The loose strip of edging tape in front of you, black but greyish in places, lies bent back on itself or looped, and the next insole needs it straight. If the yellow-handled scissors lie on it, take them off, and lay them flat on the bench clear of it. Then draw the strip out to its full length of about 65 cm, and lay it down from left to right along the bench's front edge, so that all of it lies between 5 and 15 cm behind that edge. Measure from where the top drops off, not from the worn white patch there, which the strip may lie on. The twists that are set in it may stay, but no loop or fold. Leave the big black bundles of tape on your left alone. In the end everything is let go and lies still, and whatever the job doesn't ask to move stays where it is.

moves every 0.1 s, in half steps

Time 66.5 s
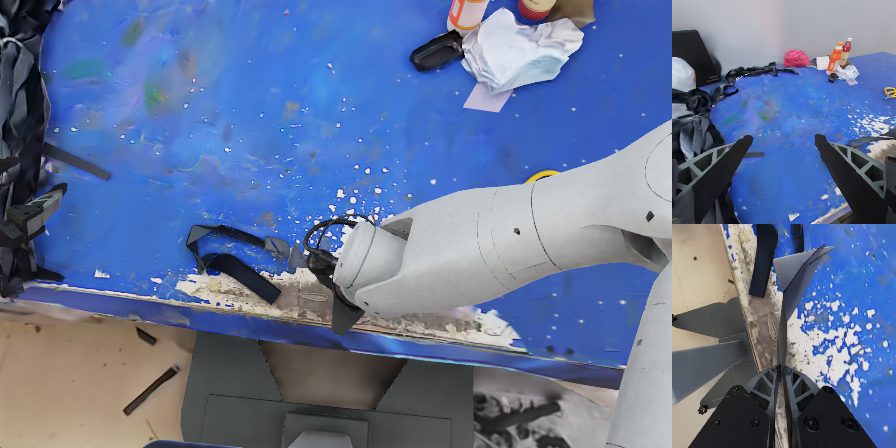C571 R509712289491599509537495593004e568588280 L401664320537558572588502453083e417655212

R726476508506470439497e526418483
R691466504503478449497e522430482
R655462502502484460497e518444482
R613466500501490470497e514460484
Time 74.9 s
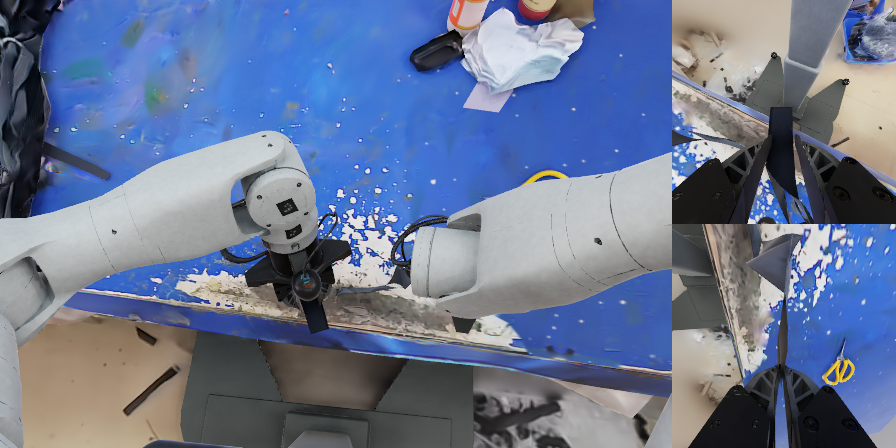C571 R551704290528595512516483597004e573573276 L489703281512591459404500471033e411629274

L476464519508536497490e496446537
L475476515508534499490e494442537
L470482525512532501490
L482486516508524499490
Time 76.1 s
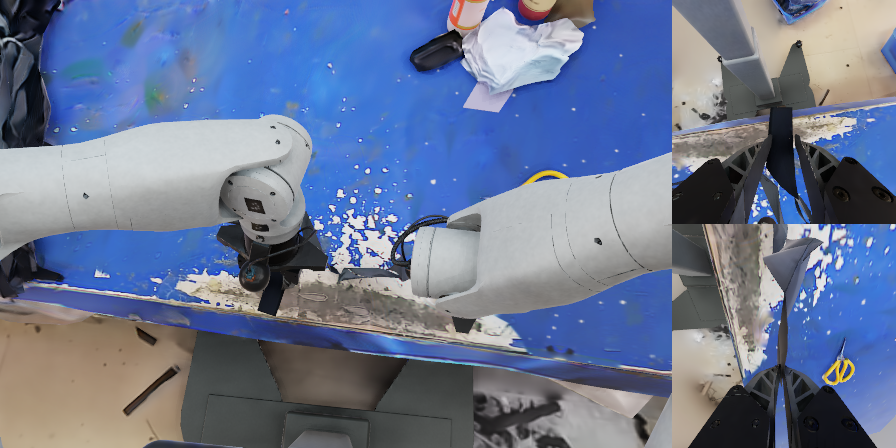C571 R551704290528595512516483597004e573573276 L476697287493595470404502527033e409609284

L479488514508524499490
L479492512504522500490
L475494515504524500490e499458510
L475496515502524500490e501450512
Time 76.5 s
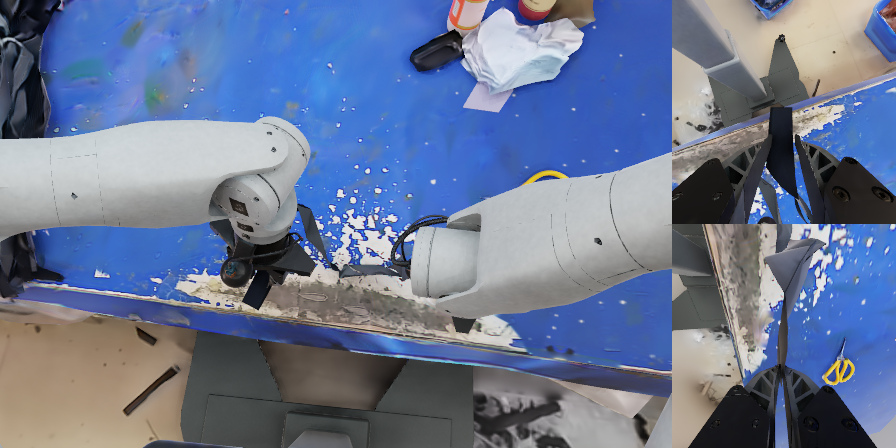C571 R551704290528595512516483597004e573573276 L471696289488596476411501546033e408604285

L474494519502526502490
L478496518502524500490
L477500514500524498490
L485500510500514498490e500470504
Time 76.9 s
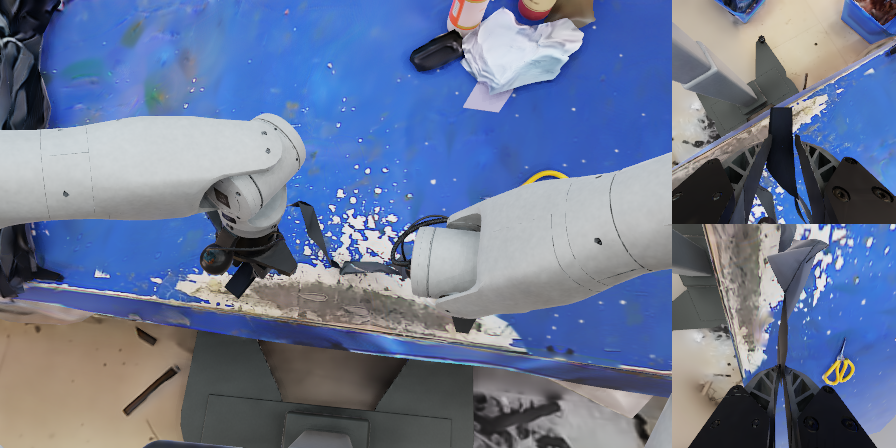C571 R551704290528595512516483597004e573573276 L466695292484596479420500560033e407601286

L485500508500514500490e503468506
L476496519502522502490
L477498514500524498490
L485500508500514498490
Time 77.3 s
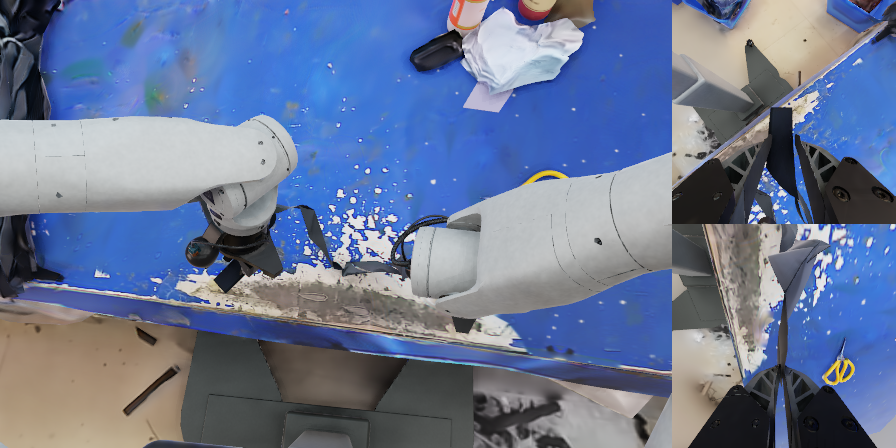C571 R551704290528595512516483597004e573573276 L461696295482597481429501571033e408594287

L481496512502516502490
L481498512500522500490
L472494523502526502490
L480494518502516502490
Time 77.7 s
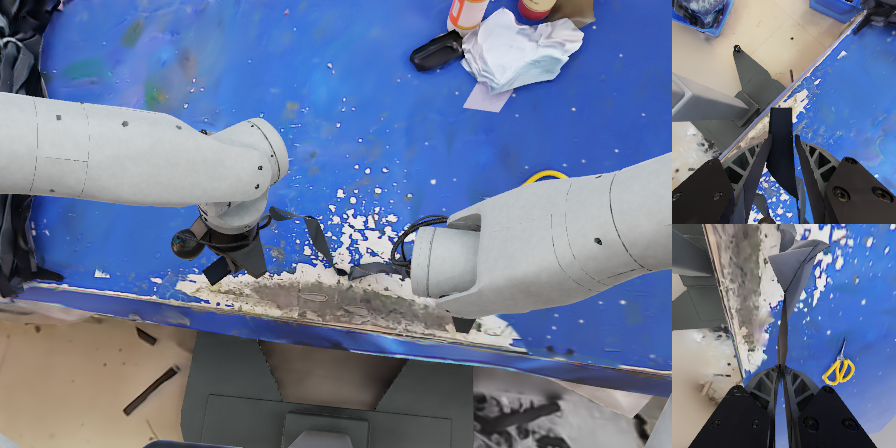C571 R551704290528595512516483597004e573573276 L457697297480597484440501580033e412584289

L481494514502516502490
L479500512500522500490e516464502
L475500513500524500490
L481496512500516502490
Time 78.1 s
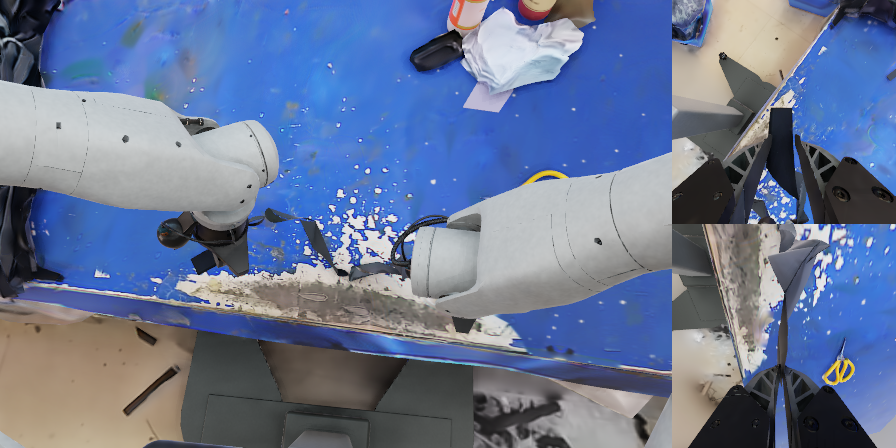C571 R551704290528595512516483597004e573573276 L453697300478597487452500588033e414578289

L483498506498514502490e516476502
L477502510500520504490e525474505
L473502515501522506490
L481500508498516504490
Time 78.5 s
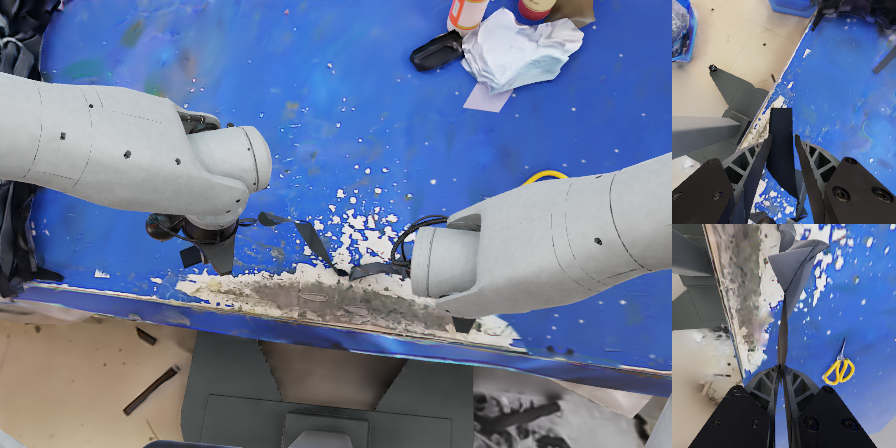C571 R551704290528595512516483597004e573573276 L448698302474596490465500594033e418575290

L481502508498516504490e531476505
L477504510499518506490e545468507
L473502515501522510490
L479502512501518506490
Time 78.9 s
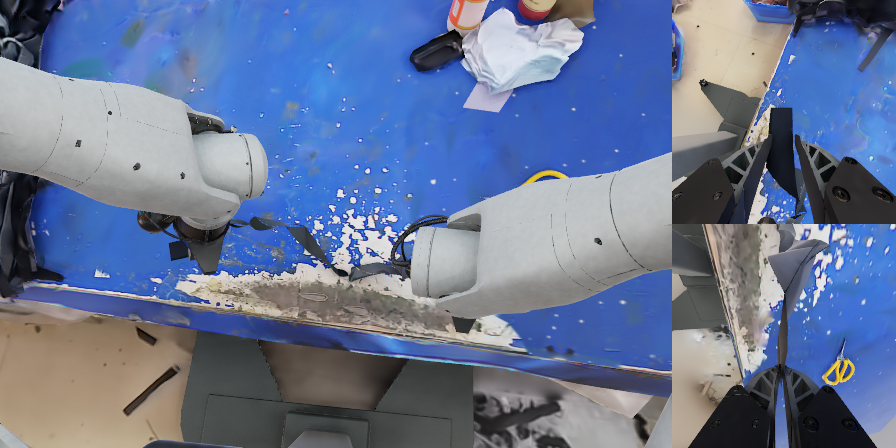C571 R551704290528595512516483597004e573573276 L444699304469595493476499597033e423572291

L481504508498516504490
L479504508499516506490e553474505
L481504508501516506490e563470505
L477498514501518508490
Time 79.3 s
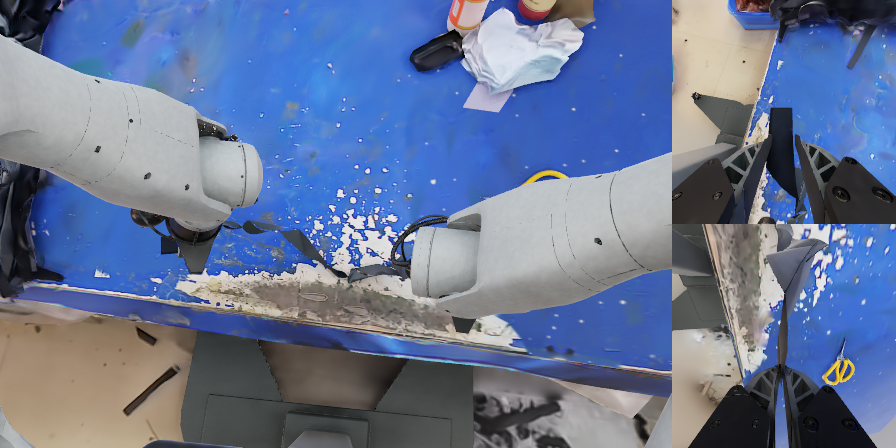C571 R551704290528595512516483597004e573573276 L439701306465594497489499599033e431568292

L485500506498512504490
L488502505500510502490
L488502505500510502490e534488500
L488502501498510504490e538488500
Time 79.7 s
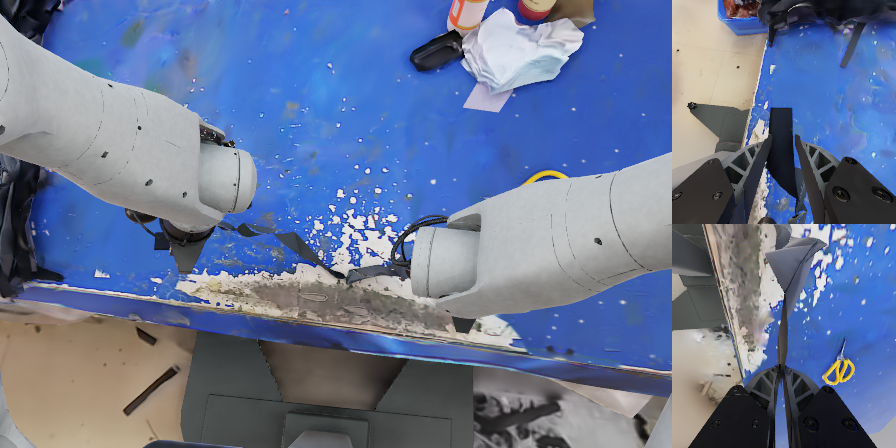C571 R551704290528595512516483597004e573573276 L437702307463593500497499600033e435567292

L486498505499510506490
L490500503498508502490
L490500503500508502490
L492500503500506502490
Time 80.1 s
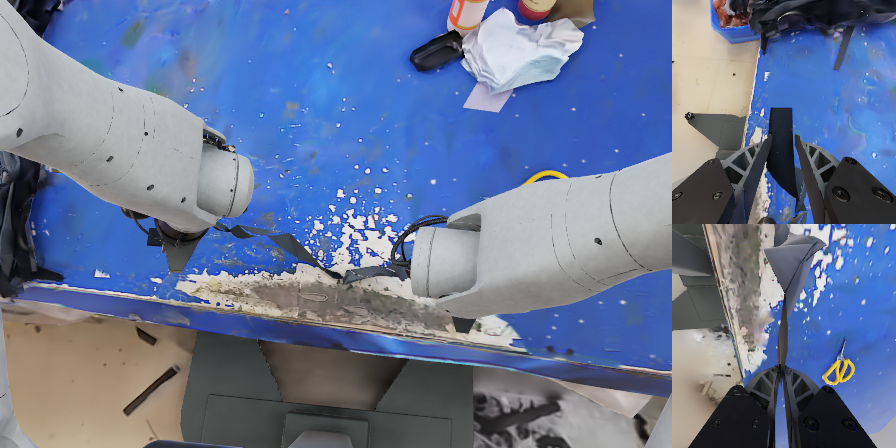C571 R551704290528595512516483597004e573573276 L434702308461592502503499600033e438567292

L494502503498506502490e518498500
L494502503498506502490e520498500
L492500503500506502490
L492500503500506502490
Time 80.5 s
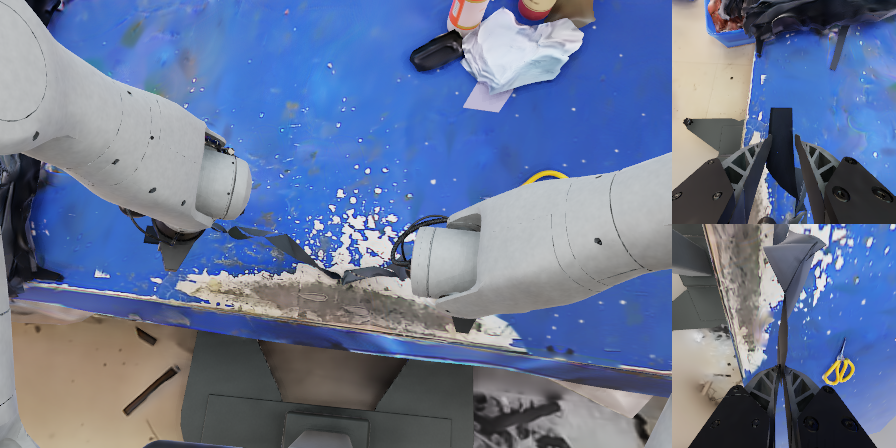C571 R551704290528595512516483597004e573573276 L432703309460592503508500600033e440566292

L492500503500508502490
L494502503500508502490
L494502501498506502490
L494502501498506502490
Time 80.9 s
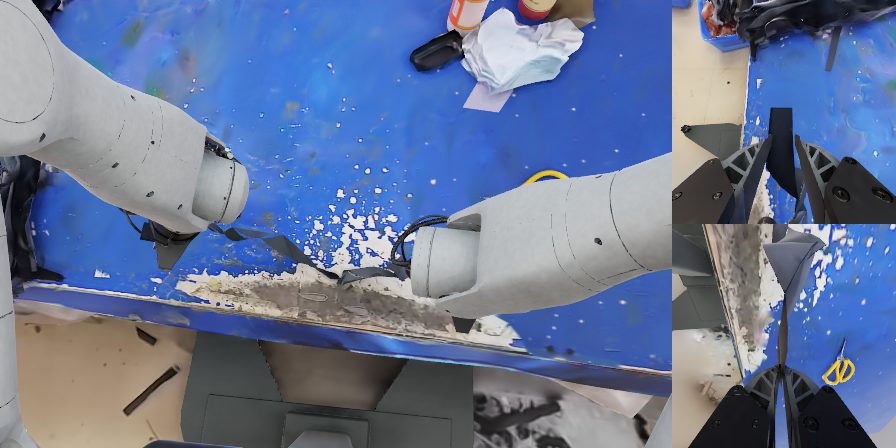C571 R551704290528595512516483597004e573573276 L431703310459591505513500599033e441567292

L492502501500506502490
L496502498
hold
hold
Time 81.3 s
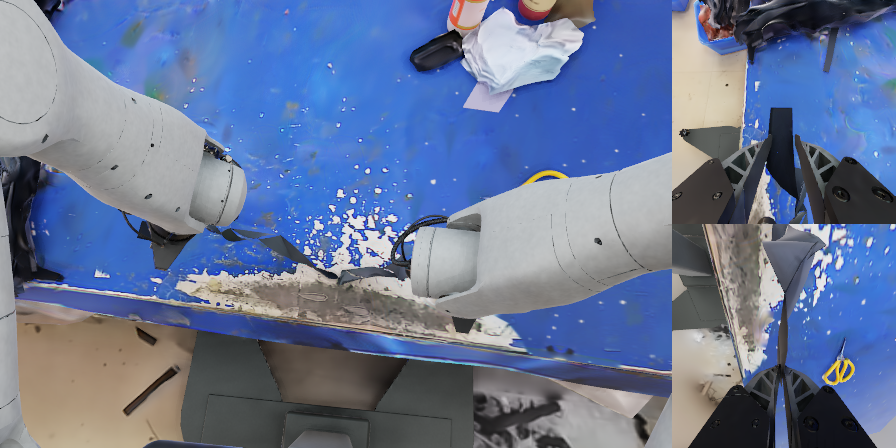C571 R551704290528595512516483597004e573573276 L430703310458591506515500599033e441567293

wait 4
R504508500502500500497 L496508500
R506516499506500499497 L490518503
R510522497506500499497e479508512 L484524502
R510522495504500500497e471504515 L482524502
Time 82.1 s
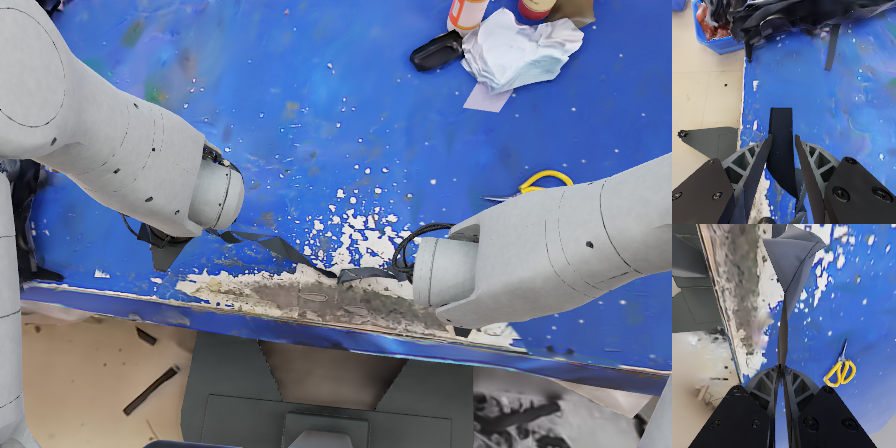C571 R552707290528595515516480597004e572574277 L429706310458591507515500599033e441569293

R514518501506498497497 L482524500
R512520501506500497497 L484524502
R510522497506500497497 L484526502
R508522499506500499497e487518509 L482524502
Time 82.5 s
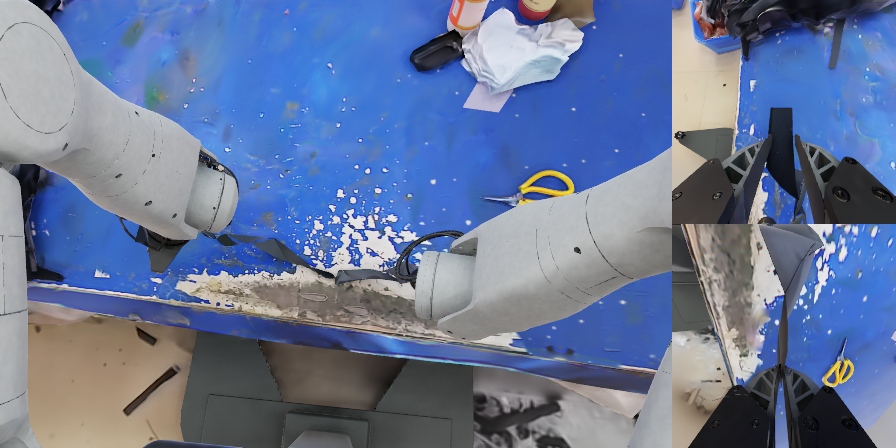C571 R554711291529593521515474595004e570578279 L426711311459591507515500599033e440574294

R510522497506500499497e487516509 L482524500
R512520501506500497497 L482524502
R510522495506500497497 L482524502
R508520499506500497497 L482524502
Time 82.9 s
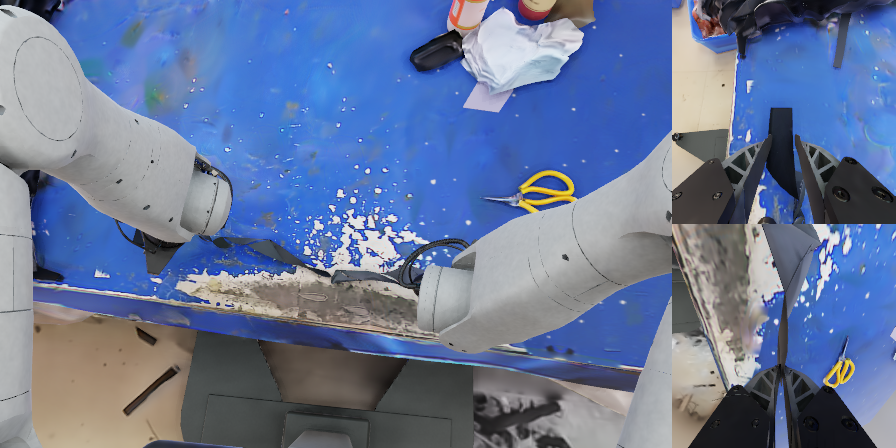C571 R556714291530592525515469594004e569581280 L423716311459591507515500599033e440578295

R506514495 L488516499
R506512499504500500497 L490514499
R506514501 L488514501
R508514497504500500497 L488514501
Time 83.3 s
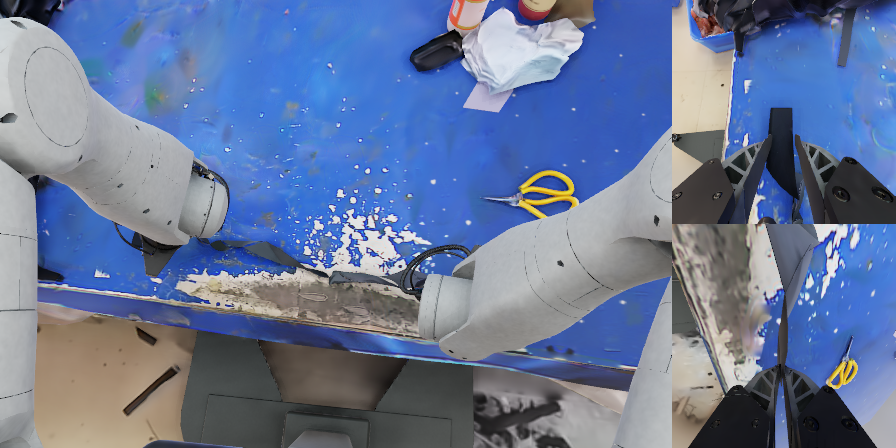C571 R557717291530591528515467593004e569585280 L421719311458591506515500599033e439581296

R506512501 L488514501
R506512497502500500497 L488514501
R506510501504500500497 L488512501
R506510499 L490510501
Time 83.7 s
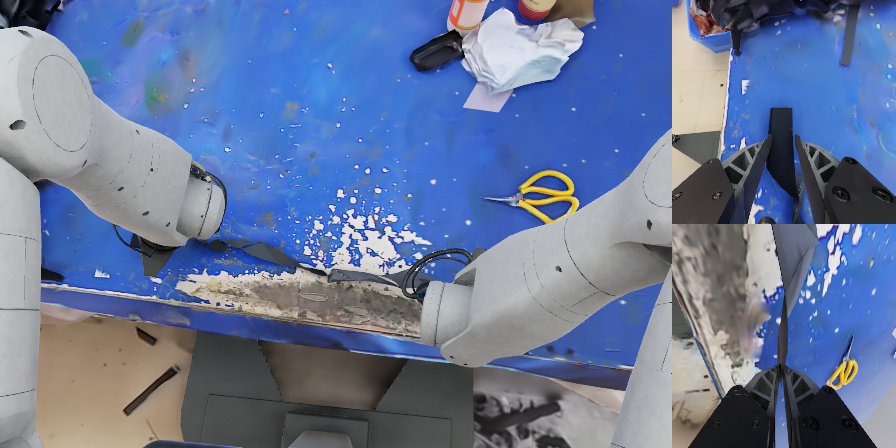C571 R558720291530590530515465592004e569587280 L420722311458591507515500599033e439584296

R506510499502500498497 L490510501
R506508501 L490510501
R504508500502500500497 L490510501
R504506500 L492508499
